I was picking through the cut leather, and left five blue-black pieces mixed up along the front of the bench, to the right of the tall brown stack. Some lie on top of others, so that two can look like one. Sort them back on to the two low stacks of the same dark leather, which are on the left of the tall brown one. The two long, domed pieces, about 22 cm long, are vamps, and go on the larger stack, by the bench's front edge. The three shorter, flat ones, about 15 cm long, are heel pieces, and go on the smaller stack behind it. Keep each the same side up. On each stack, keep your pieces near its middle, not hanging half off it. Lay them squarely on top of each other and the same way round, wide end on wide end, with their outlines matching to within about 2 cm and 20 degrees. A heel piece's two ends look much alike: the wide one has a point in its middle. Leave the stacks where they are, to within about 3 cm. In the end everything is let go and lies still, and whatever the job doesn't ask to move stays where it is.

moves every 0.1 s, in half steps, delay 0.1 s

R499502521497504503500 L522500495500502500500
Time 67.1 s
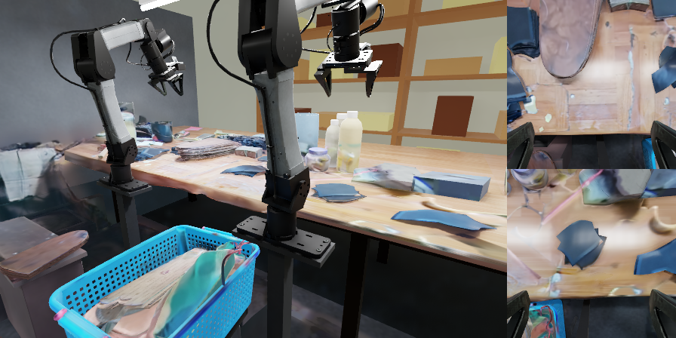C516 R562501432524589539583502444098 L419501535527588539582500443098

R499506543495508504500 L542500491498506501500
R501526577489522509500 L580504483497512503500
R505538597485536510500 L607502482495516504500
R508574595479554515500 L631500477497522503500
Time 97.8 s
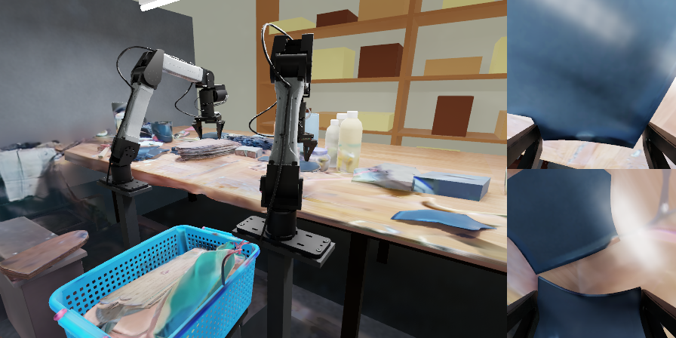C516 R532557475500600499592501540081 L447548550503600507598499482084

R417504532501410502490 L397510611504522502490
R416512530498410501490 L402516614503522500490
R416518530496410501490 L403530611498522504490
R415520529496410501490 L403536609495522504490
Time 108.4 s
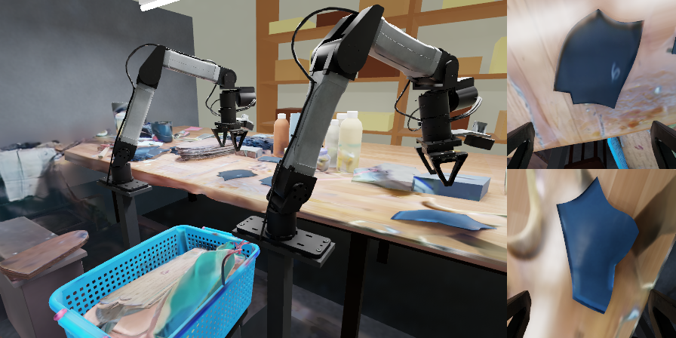C516 R615550406523597493472499404096 L478551502501600502564501424098

R494514502 L494514492
R488528502 L486528486
R476558502502502499500 L470560473
R457582502 L459578463
R453586503 L461584465
R460576505500500500500 L463586471497496500500
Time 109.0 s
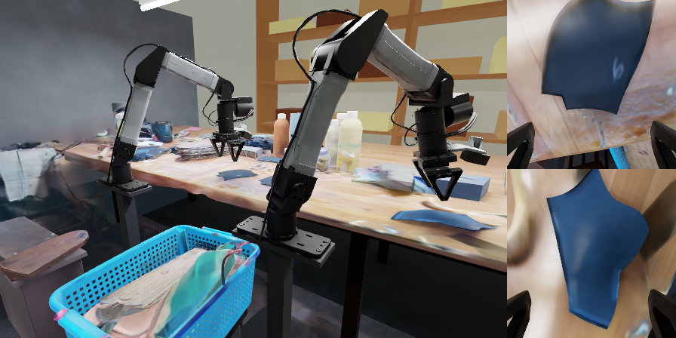C516 R612564405523597492469500405096 L474565497501600502563501423098

R468558505 L473570483
R472548507 L477552488
R479538507 L486528493
R479538507 L486518493
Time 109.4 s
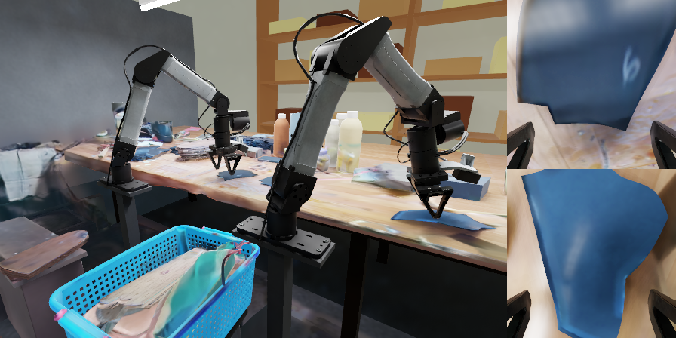C516 R611570405525597493469501405096 L473572496502600502564500423098

R477538506 L488514492
R475538505498496504500 L489512493
R477528506498496504500 L488512492
R477522506497496505500 L491508495
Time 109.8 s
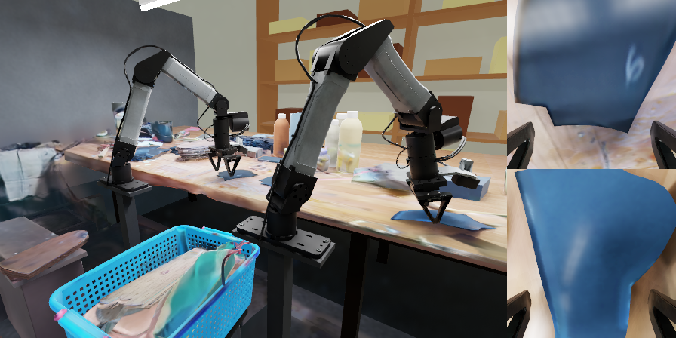C516 R611573405526596493468501405096 L472573496501600502564501424098

R479518507498496504500 L495504497
R479518507499496506500
R479516507499496506500
R479516507499496506500
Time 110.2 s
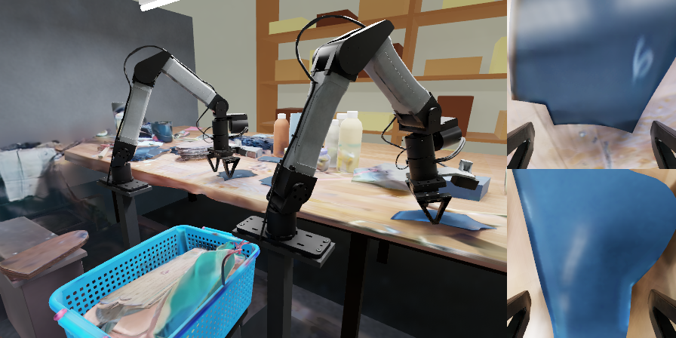C516 R610573405525596493469501405096 L471574496501600502565501424098

R482514507
R488508505
R494504502
hold
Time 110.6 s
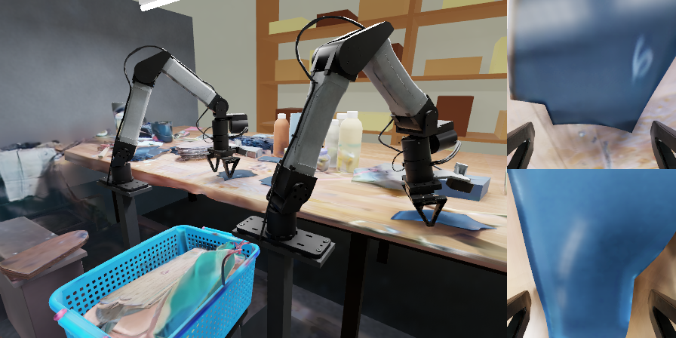C516 R608575406523597492470500405096 L471574496501600501565501424098

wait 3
L503504500501500502500
L506510501
L504516499500500503500
L502520499
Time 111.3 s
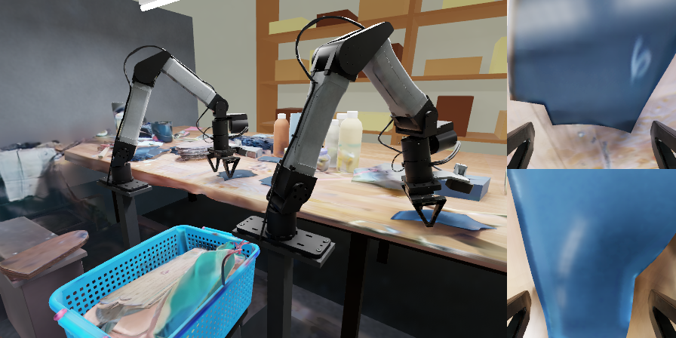C516 R608575406523597493470500405096 L471574496502600502565500424098

L503524500
L503526500
L500526500
L499526498
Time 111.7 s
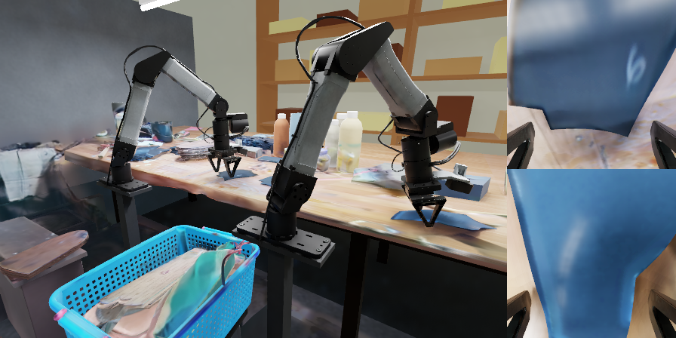C516 R608575406523597493470500405096 L472574496503600502565500424098

L500522500
L500522500
L500522500
L500522500
L503514500
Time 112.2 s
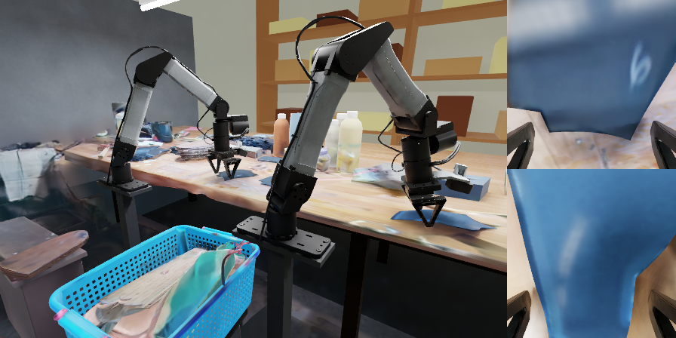C516 R608575406523597493470500405096 L472576496500600501565501424098

L506504501
L507498502
L504500502
hold
